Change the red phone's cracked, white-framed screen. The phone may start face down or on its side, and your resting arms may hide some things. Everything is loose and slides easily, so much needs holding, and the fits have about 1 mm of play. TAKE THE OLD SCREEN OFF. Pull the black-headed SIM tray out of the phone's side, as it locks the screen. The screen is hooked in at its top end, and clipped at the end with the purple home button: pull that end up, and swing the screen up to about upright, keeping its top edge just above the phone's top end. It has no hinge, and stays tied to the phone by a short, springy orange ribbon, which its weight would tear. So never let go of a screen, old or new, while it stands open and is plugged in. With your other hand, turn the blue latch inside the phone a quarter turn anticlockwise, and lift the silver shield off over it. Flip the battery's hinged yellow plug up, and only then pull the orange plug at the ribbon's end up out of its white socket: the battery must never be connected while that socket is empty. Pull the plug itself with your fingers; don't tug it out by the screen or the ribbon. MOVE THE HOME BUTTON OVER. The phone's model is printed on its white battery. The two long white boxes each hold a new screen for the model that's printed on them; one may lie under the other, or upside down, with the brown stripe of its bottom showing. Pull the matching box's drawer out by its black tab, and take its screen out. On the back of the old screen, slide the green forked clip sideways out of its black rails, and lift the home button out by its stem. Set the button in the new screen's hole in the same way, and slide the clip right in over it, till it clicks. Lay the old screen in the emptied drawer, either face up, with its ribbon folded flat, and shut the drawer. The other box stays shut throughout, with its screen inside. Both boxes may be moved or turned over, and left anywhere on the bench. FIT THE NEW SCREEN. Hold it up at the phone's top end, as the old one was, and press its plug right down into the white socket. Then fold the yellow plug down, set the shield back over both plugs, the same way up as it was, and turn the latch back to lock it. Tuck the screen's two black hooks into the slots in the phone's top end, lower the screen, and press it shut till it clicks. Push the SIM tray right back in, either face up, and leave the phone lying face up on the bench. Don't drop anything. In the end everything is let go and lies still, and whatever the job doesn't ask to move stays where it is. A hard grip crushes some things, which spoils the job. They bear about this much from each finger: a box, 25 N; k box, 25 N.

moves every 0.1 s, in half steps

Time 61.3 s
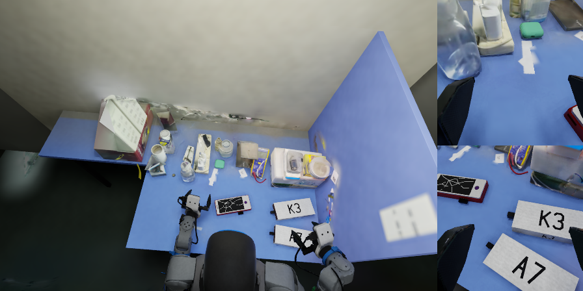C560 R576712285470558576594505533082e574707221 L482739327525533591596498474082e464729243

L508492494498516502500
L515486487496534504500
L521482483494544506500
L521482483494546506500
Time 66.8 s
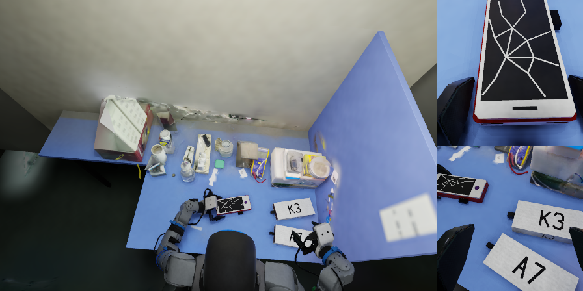C560 R576712285470558576594505533082e574707221 L508758315586549513514500401082e454724266

L502500500500500500477
L500500500500500500477
L500500500500500500486
L500500500500500500490
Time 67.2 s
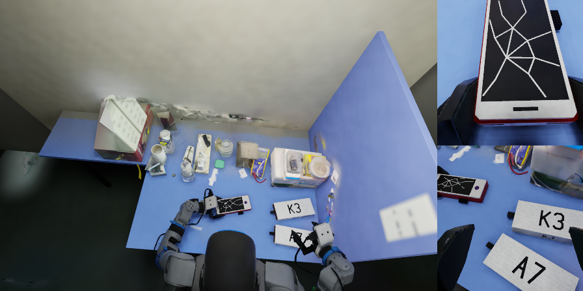C560 R576712285470558576594505533082e574707221 L508758315586549513515500401069e454724266

L500500500500500500490
L500500500500500500490
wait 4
R490508502498500500460 L498498494500498500490
R482514505496500498460 L497496488500494500490
R474520507494500498473 L495494482500492500490
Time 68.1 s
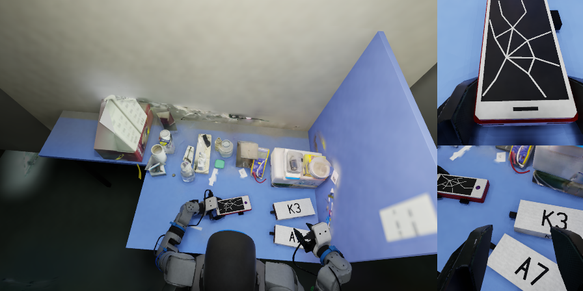C560 R574713286470559575594505533046e573708221 L508758313586549515517500401069e454724265

R472522507494500496492 L493494482500492500490
R472524507494502498500e498502498 L491492484500492500490
R472522507494502498500e498500498 L493492486500492500490
R466522508494498500500 L493490486502492500490
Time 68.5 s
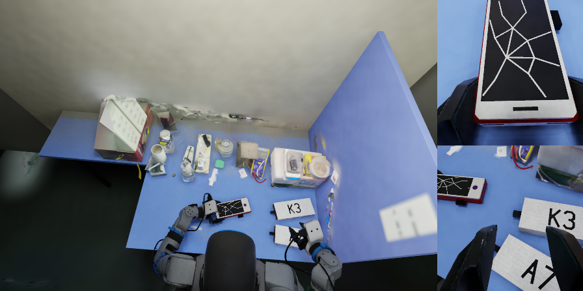C560 R570716287473562574595504531042e573708222 L507758310585550518521499402069e452725260

R472518507 L493492488502494498490
R472520505494498498500 L494494492
R472520505494498498500 L496496496502496498490
R466520506494498500500 L496498496
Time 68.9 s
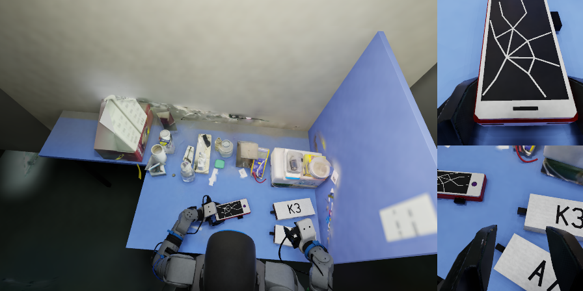C560 R567720288475565572595503531042e574706220 L507758308585549520523499403069e451725258

R466520510496498500500 L496500496
R464520508494498500500 L496502496502496500490
R464520508494498500500 L496502494
R464520506494498500500 L496504494
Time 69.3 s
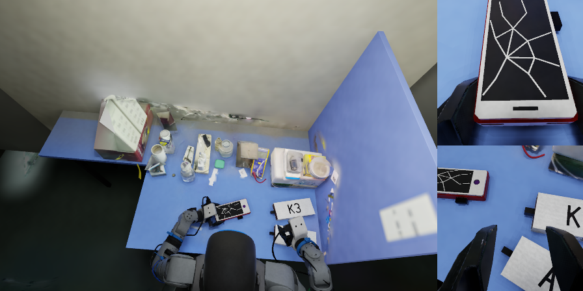C560 R562723290476568570595502530042e576703220 L507758308585549521525500403069e451725257

R470518505 L498504494
R470518505494500500500 L498502496
R470518507 L498502496
R468522506492498500500 L498500496
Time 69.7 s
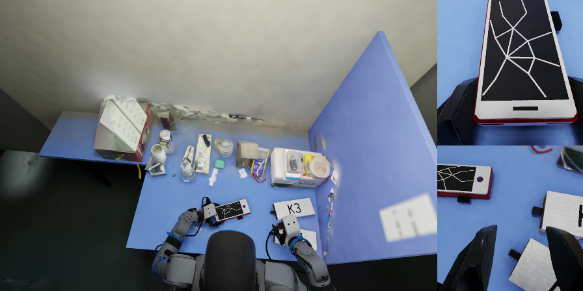C560 R558727291478570568595501530042e579701222 L507758308585549522525500403069e451725256

R468522506494500500500 L498500496
R468522506494500500500 L498502496
R468524504492500500500
R466524504492500500500
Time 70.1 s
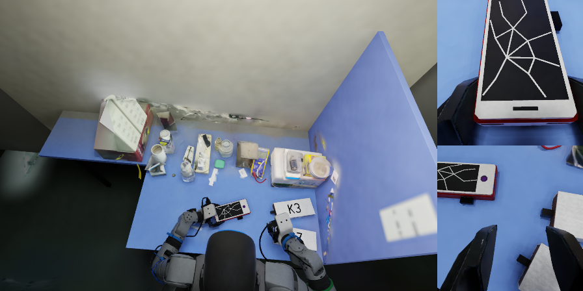C560 R554730293479572566595501530042e580702226 L506758307585549522525500403069e451725256

R472520501492500502500
R472520501492500502500
R474520501492500500500
R468522504494500498500
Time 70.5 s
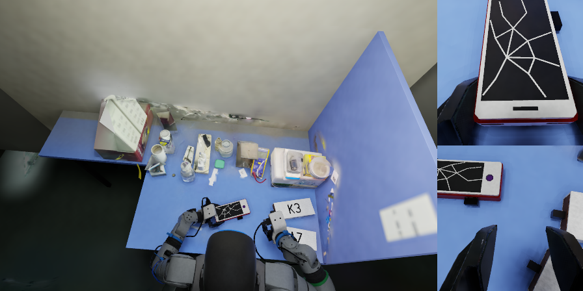C560 R550733294480574564596501529042e581704231 L506758307585548522525500403069e451725256

R468524502492500498500
R468524504492500500500
R468524502492498500500
R466524502492500500500
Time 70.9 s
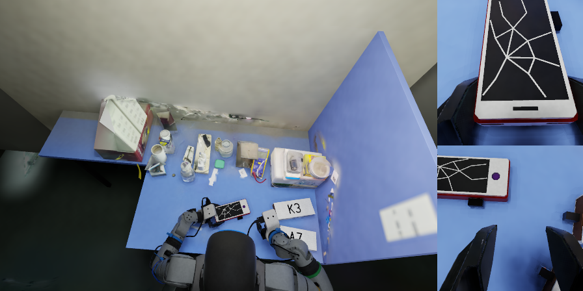C560 R545737295482577562596500529042e581707237 L506758307585548522525500403069e451725256

R472520501492498500500
R472520501492498500500
R472520501492500500500
R466520504494500500500
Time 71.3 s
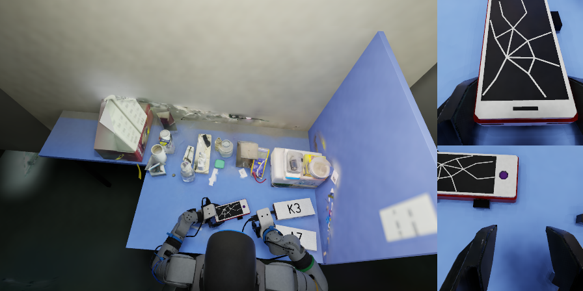C560 R541740296483579559596500528042e579711242 L506758307585548522525500403069e451725256

R466522502494500500500
R468522504494498500500
R470520505494498498500
R472518507494500498500
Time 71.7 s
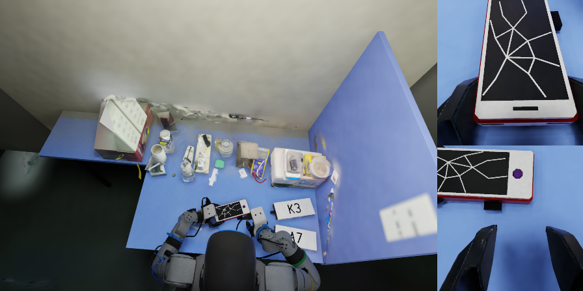C560 R536744297483581556596501528042e575714247 L506758307585548522525500403069e451725256

R474516505
R476516503496500498500
R478512505e491506520
R478510507498498498500e491504522
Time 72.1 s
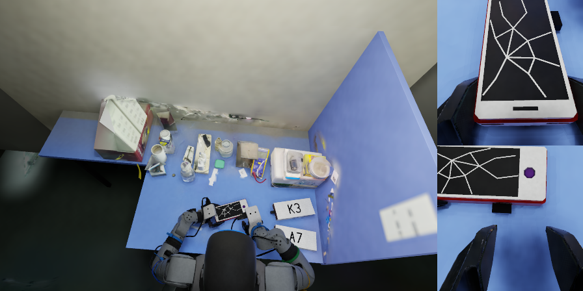C560 R532747298484583553596501527042e572717250 L506758307585549522525500403069e451725256

R480510507
R480508505498498500500
R484506505
R484504507500500498500
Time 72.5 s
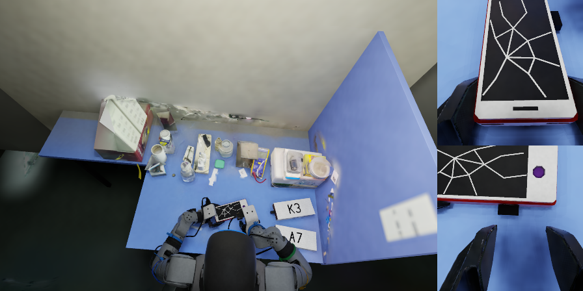C560 R530749298485585551596501527042e571718252 L506758307585549522525500403069e451725256

R484502507
R484502507
R486502505
R488500507502498500500
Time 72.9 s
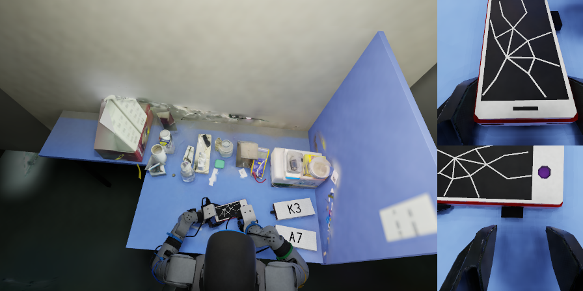C560 R529751299486585550596500527042e569719253 L506758307585549522525500403069e451725256

R486500507
R486498505
R486498505502498500500e499498514
R486498507e501496516
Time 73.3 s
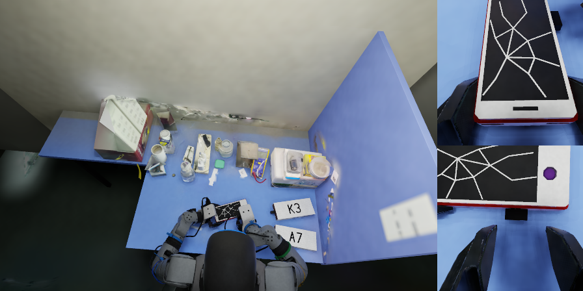C560 R527751299486586550596500527042e568719254 L506758307585549522525500403069e451725256

R486500507
R488500503500498500500
R488498505
R486498505
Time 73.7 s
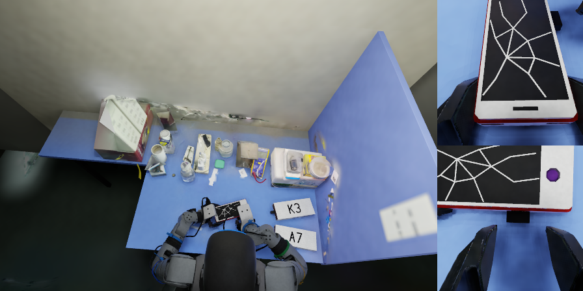C560 R527752299487586549596499527042e568719255 L506758307585549522525500403069e451725256

R486500505500498502500
R486498507
R488496507
R490494504
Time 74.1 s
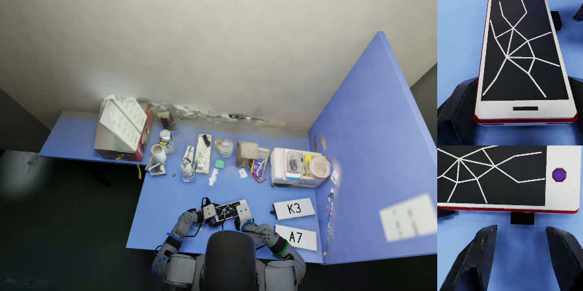C560 R526753300487587548596500526042e567719256 L506758307585549522525500403069e451725256

R492492502
R492492504
R492492504
R492494502
R494496500
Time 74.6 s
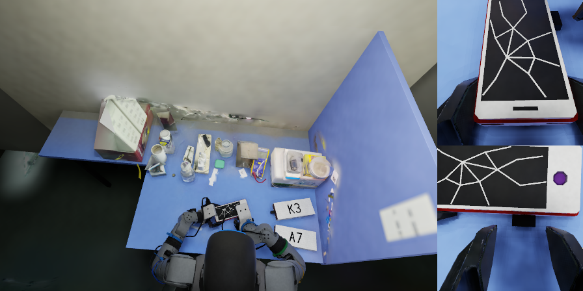C560 R525753300486586549596500527042e567719256 L506758307585549522525500403069e451725256

R496498500
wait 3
R504502500
R508506498500504500500
R512510497
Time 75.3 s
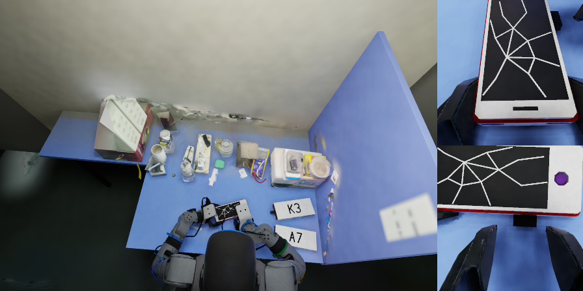C560 R525753300486586549596500527042e567719256 L506758307585549522525500403069e451725256

R512508497
R508508502
R506510504
R506512506
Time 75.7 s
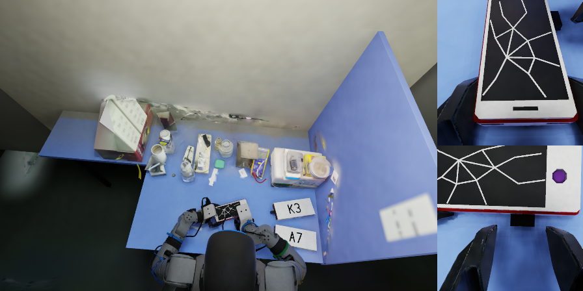C560 R526754300486586550596500526042e567719255 L506758307585549522525500403069e451725256

R504512504
R502512502
R502512502
R502510504
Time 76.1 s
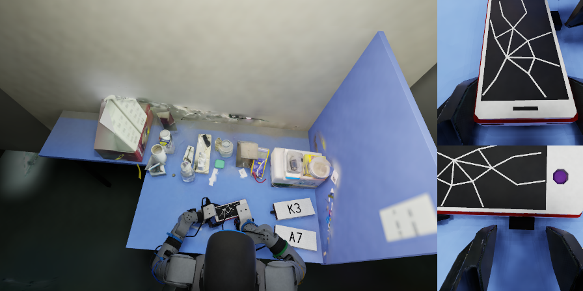C560 R526755301487586550597500526042e567719255 L506758307585549522525500403069e451725256

R502510504
R502510504
R502510504
R500510504
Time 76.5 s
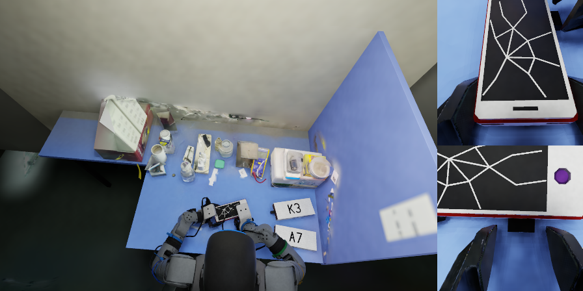C560 R526757301487586549597500526042e567720255 L506758307585549522525500403069e451725256

R500508504
R500508506
R502508504
R502506502
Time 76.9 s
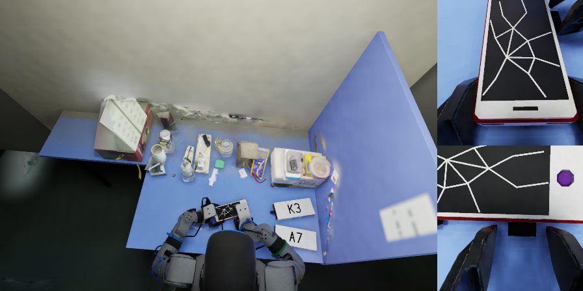C560 R525758302487586549597500526042e566720256 L506758307585549522525500403069e451725256

R502504500
hold
hold
R502502500500502502472
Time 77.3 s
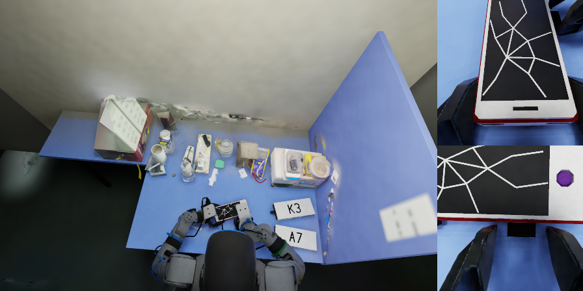C560 R525758302487586549597500526036e566720256 L506758307585549522525500403069e451725256

R502502500500500502472
R502500500500500500484
R502500500500500500492
R502500500500500500492
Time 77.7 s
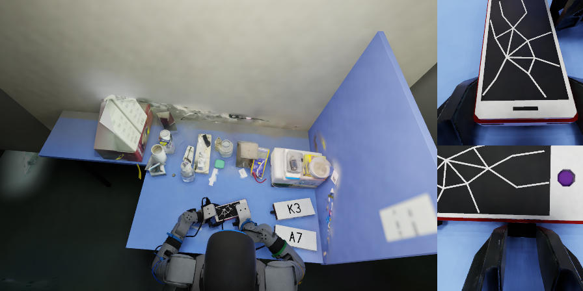C560 R525758302486586549597501526023e567720255 L506758307585549522525500403069e451725256

R500500500500500500492
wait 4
R503500488
R505500478
R506500468
R508498468
